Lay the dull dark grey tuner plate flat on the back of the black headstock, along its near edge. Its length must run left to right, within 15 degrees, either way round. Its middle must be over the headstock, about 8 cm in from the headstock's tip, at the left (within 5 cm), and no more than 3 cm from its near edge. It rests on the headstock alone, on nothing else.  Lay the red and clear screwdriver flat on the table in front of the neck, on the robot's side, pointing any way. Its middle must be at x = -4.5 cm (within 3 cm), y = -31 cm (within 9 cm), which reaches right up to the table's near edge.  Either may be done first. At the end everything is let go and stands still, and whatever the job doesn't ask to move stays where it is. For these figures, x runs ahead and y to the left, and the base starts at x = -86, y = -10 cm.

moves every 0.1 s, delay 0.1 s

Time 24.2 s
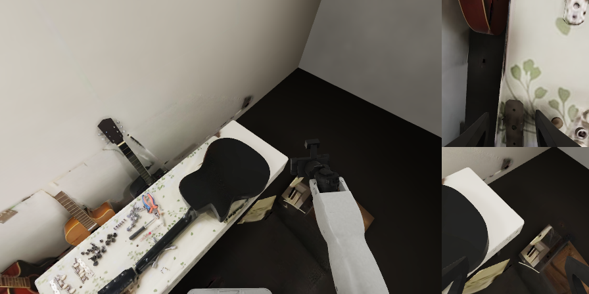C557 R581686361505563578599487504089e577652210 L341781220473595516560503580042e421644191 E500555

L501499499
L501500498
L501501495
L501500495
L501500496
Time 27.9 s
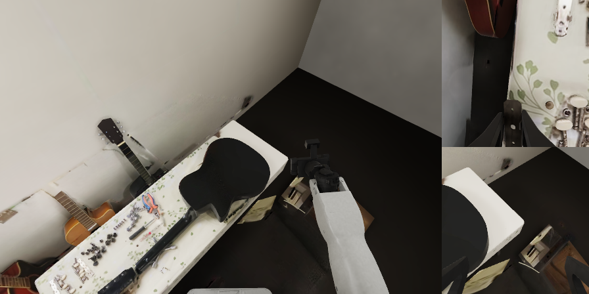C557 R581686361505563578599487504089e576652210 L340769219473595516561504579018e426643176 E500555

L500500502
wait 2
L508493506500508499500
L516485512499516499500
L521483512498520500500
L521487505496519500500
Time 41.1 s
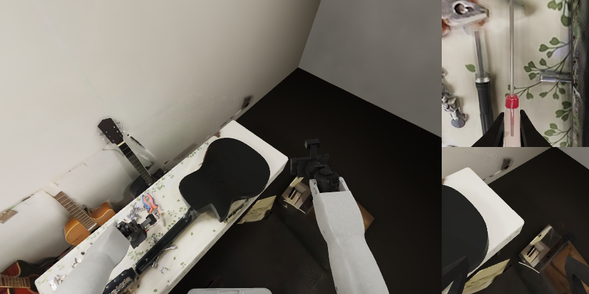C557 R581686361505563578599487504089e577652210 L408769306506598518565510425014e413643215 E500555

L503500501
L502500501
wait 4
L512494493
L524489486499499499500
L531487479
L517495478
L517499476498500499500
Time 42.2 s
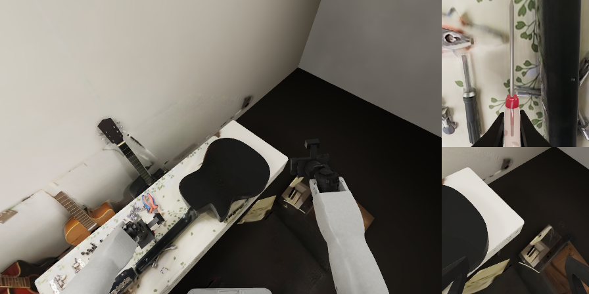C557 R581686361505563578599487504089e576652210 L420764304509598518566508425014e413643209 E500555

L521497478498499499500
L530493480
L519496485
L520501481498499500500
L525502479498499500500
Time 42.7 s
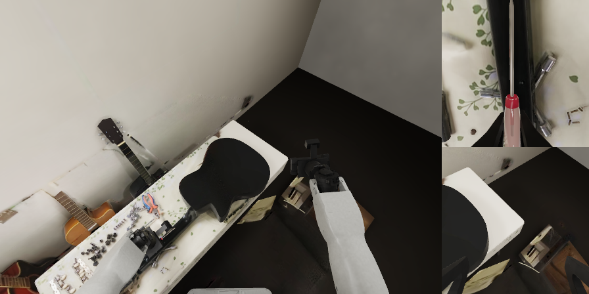C557 R581686361505563578599487504089e576652210 L429762296509598516567506426014e414643201 E500555

L532502477498499499500
L524503482
L522509481
L523512481499500499500
L528515478
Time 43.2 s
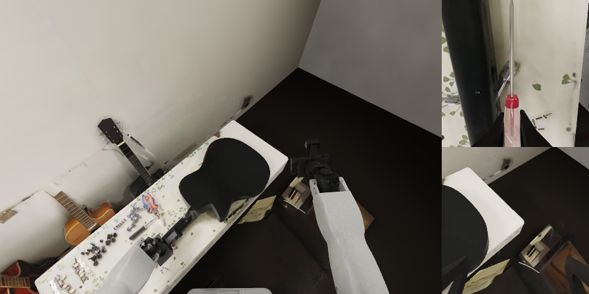C557 R581686361505563578599487504089e577652210 L441763288510598515568504427014e418644196 E500555

L522511483
L515517486498499499500
L507521490
L505522491
L505516497
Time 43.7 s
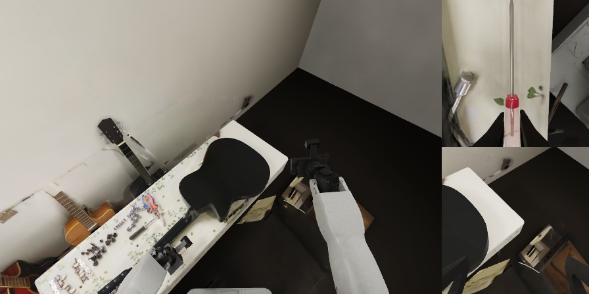C557 R581686361505563578599487504089e576652210 L450771281512598512569500428014e425647194 E500555

L505513499
L507511499500500499500
L505509498
L500506498
L499506499
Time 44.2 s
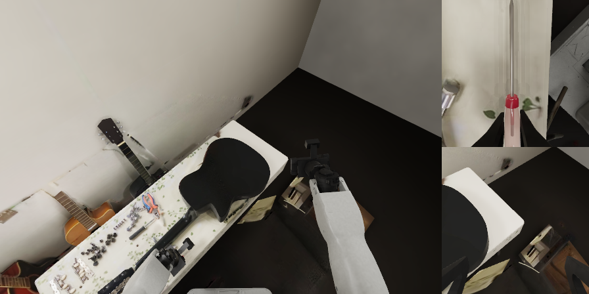C557 R581686361505563578599487504089e576652210 L453776280513598512569500428014e429648196 E500555

L499507500
L500508500
L500508500
L500505500
L499502500
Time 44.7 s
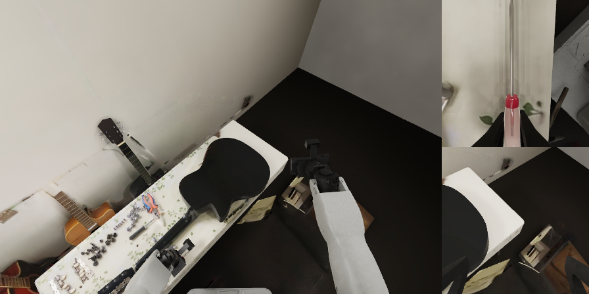C557 R581686361505563578599487504089e576652210 L453779280513598512569499428014e430649198 E500555

hold
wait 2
L499503500
L499505500
L499503500500500501523
L501501501500500500523
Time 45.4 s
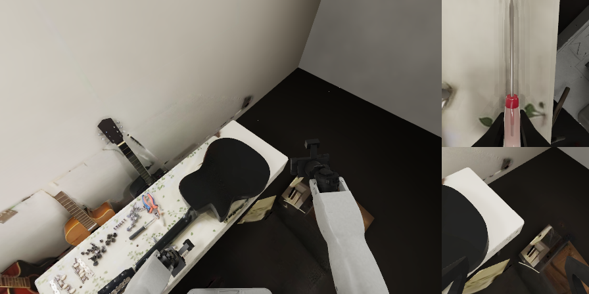C557 R581686361505563578599487504089e576652210 L452780280513598512569500428022e431649198 E500555

L501500500500500500515
hold
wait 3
L501478499
L501456499
L500444499
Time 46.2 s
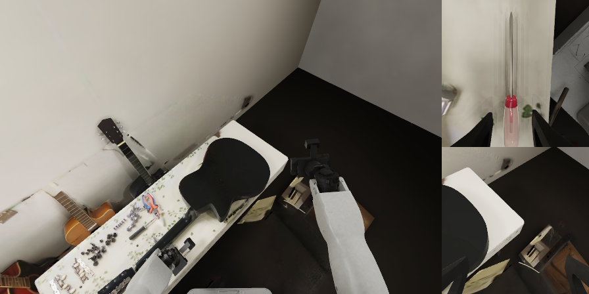C557 R581686361505563578599487504089e576652210 L455775282513598513569500428036e429648197 E500555

L489445495
L489468494
L495490495
L498502495
L501501498
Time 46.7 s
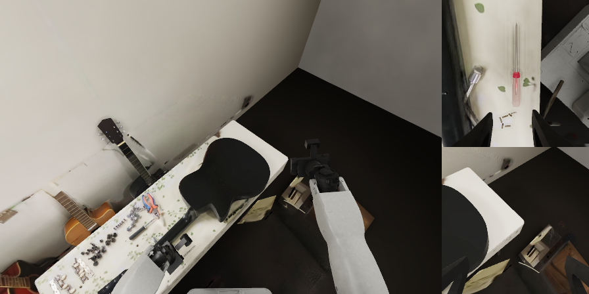C557 R581686361505563578599487504089e576652210 L452758281512598513569502428036e420643187 E500555

hold
hold
hold
hold
hold
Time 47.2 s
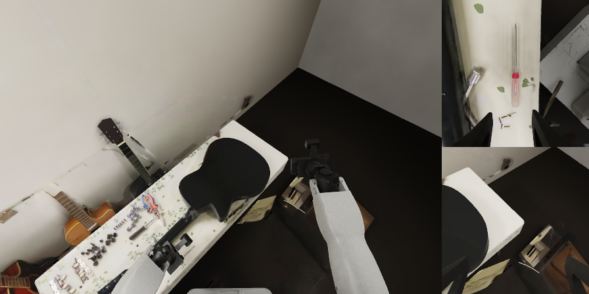C557 R581686361505563578599487504089e576652210 L452758281512598513569501428036e420643187 E500555

hold
hold
hold
hold
hold
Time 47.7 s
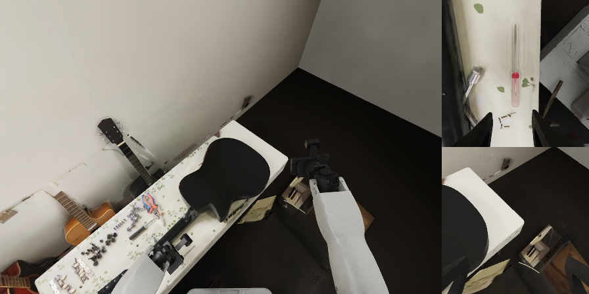C557 R581686361505563578599487504089e576652210 L452758281512598513569501428036e420643187 E500555

hold
hold
hold
hold
hold
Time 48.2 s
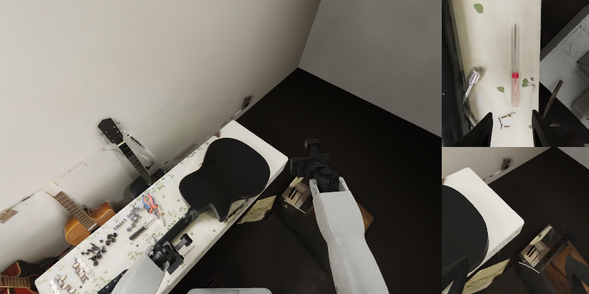C557 R581686361505563578599487504089e576652210 L452758281512598513569501428036e420643187 E500555

done
